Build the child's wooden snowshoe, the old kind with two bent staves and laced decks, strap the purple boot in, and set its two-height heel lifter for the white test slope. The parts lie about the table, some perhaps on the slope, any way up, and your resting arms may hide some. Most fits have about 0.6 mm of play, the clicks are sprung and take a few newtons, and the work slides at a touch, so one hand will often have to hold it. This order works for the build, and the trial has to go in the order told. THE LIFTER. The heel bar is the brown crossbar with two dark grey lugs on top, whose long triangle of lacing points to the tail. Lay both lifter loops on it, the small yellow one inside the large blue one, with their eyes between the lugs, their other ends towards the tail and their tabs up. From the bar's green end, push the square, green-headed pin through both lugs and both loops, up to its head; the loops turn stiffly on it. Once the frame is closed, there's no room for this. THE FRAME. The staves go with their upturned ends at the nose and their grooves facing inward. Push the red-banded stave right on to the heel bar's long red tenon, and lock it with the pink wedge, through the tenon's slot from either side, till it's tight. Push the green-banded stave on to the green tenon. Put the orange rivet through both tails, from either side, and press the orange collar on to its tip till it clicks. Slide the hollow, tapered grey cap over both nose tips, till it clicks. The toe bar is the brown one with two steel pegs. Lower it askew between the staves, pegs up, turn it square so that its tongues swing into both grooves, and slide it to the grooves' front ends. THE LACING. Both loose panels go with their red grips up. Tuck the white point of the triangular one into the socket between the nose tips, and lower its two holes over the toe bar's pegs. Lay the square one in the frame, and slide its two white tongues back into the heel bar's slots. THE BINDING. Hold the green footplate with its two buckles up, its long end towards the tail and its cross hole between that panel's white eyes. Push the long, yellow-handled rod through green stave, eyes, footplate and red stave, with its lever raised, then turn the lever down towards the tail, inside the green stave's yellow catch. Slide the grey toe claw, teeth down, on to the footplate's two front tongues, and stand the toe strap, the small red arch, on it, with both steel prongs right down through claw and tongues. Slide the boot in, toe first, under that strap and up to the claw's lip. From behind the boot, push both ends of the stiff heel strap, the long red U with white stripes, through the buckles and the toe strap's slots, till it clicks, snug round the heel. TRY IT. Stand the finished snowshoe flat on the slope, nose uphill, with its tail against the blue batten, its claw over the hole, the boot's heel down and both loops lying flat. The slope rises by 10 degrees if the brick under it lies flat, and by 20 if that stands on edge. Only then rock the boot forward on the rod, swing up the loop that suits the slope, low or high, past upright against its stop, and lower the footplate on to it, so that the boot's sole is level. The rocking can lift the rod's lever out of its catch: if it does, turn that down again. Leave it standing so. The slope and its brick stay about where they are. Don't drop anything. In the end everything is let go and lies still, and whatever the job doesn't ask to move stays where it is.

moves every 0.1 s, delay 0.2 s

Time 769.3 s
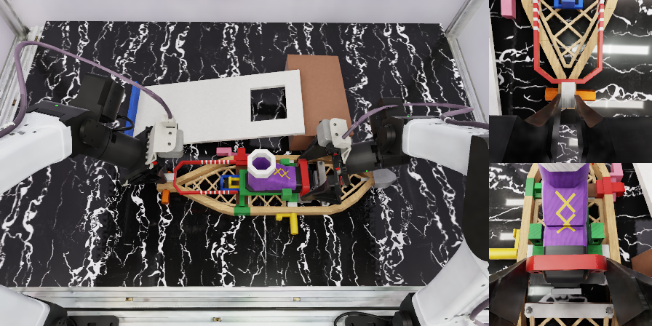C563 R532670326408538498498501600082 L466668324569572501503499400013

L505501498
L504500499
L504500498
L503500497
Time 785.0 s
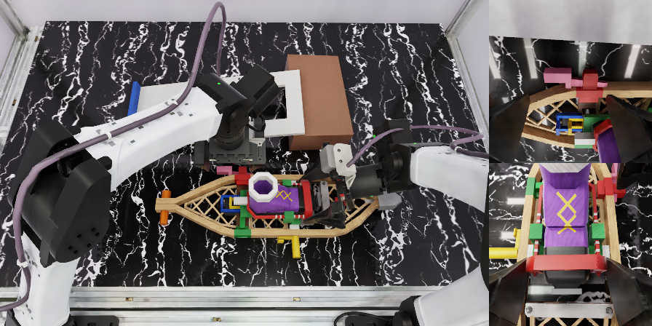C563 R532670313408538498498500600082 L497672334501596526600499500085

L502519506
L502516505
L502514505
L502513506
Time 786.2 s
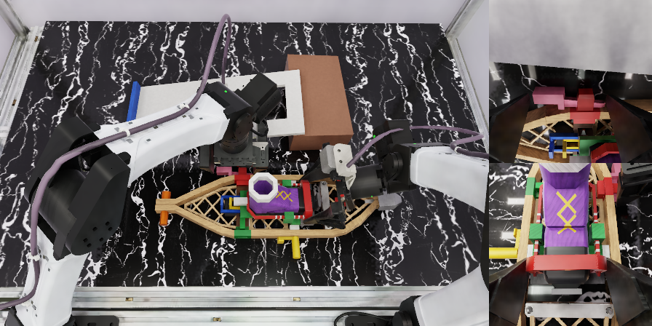C563 R532670313408538498497500600082 L499679335501597526600499499085

L498507504
L499506503
L499504501
hold
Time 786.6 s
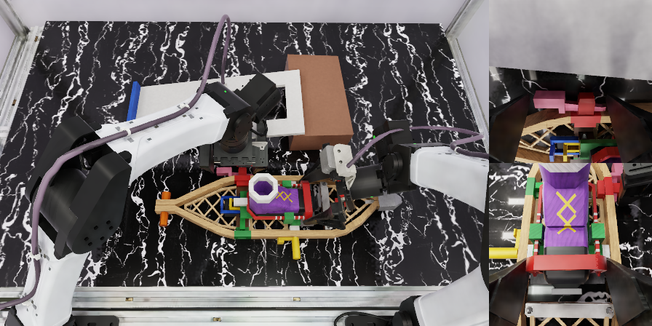C563 R532670313408538497497501600082 L498680336501597526600499500085

hold
hold
hold
L500499500500501500460
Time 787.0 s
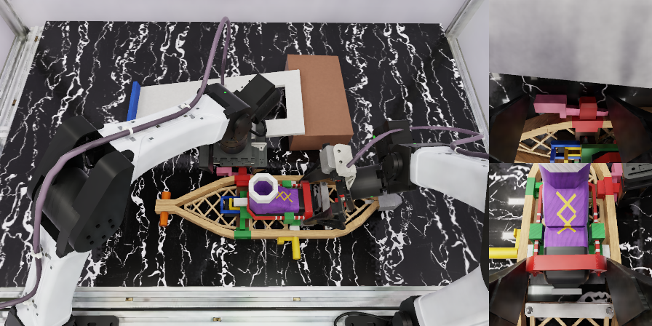C563 R532670313408538497497501600082 L498681336501597526600499499085

L500499500500501500460
L500499500500501500472
L501499500500501500486
L501499500500501500486
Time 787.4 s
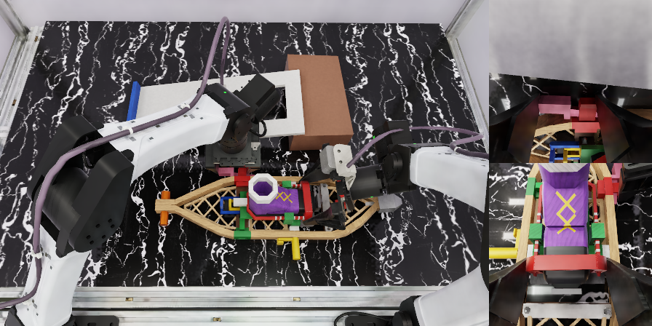C563 R532670313408538497497501600082 L498681336501597526600499500060

L501499500500501500486
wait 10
L500499500500501500520
L500499500500501500520
L500499500500500500518
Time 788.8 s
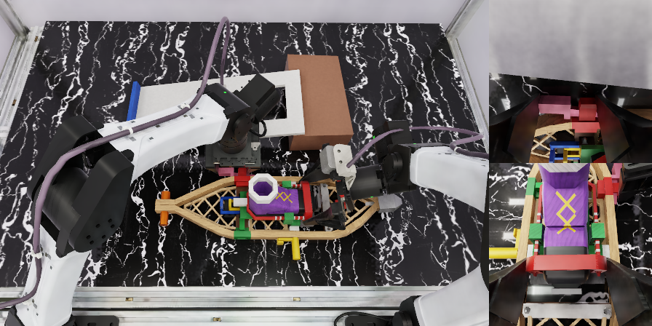C563 R532670313408538497497501600082 L498681336501597526600499500061

hold
L501499501500497500500
L501499500500496500500
L500500500500497500500
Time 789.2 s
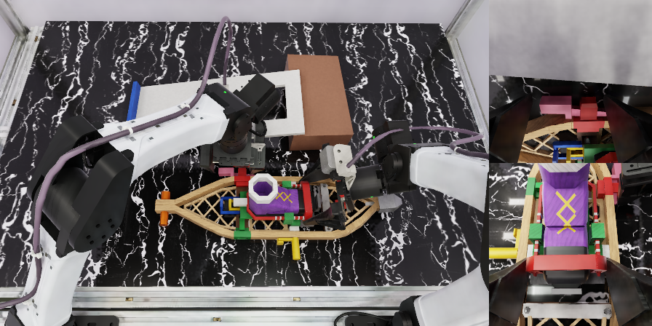C563 R532670313408538497497501600082 L498681336501597526600500496079

L499502499500497500500
L498502499
L498493496
L498485493499498500500
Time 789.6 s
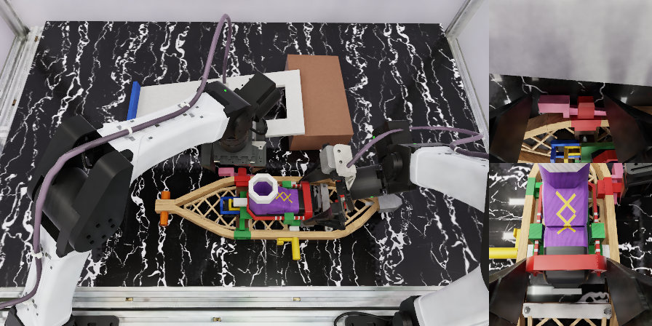C563 R532670313408538497497501600082 L499680337502597526600499498079

L497467493
L497449497
L493438497
L487436496
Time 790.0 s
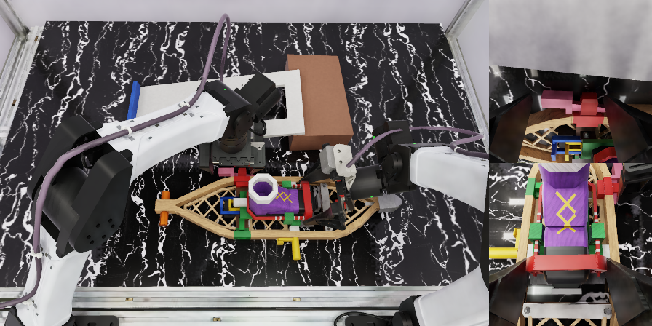C563 R532670313408538497497501600082 L498678335499597523600501500079

L474450484
L466465476
L463479474501502500500
L462488473
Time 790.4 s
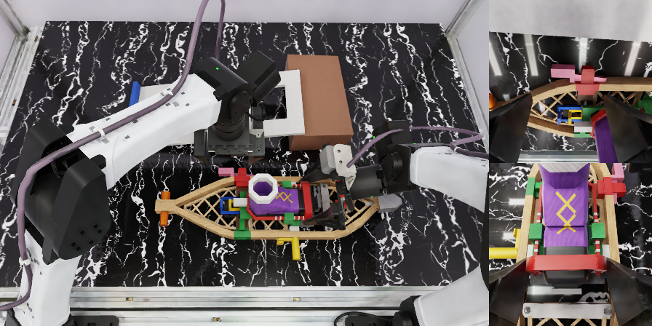C563 R532670313408538497497501600082 L494664332500597525600500501079

L466491476502503499500
L465494476503503498500
L477492486504503497500
L479495486505503496500
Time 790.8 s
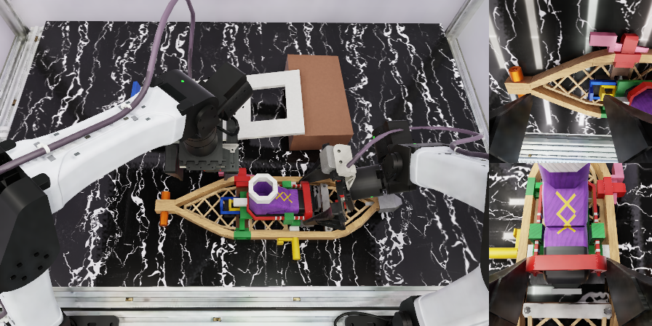C563 R532670313408538497497501600082 L481663322497598521600503501079

L479500484505503496500
L472507476503503498500
L479502484503503497500
L486504489504503497500
